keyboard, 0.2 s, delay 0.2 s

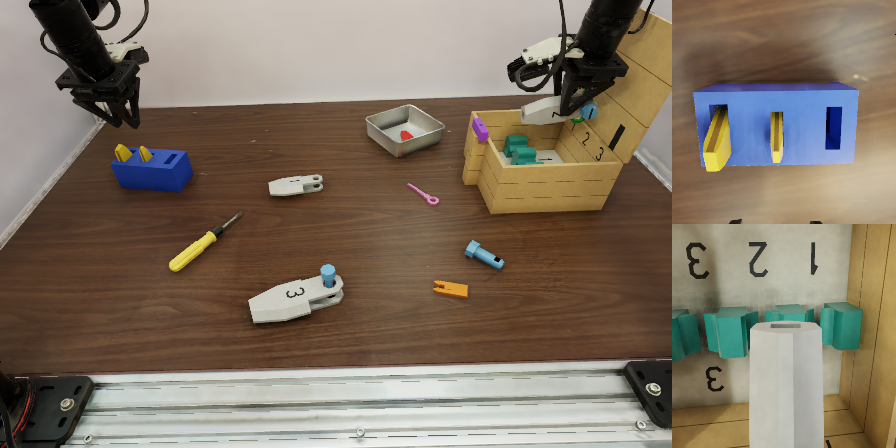R 356 314 634, -6 99 13, 0 -13 99, 23. L -353 314 625, 4 98 21, 98 0 -21, 27. Camera 454, -2 66 75, 100 3 0

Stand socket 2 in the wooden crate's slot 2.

R> f15 k1 j1 x23 L> x1
